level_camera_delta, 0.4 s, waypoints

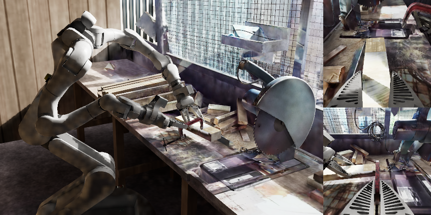R 104 680 1614, 80 43 42, 47 0 -88, 14. L 187 768 1836, 42 73 -53, -82 7 -56, 81. Camera 842, 0 34 94, 100 0 0

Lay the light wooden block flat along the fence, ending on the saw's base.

R500500500500500500486 L592512370501514502479
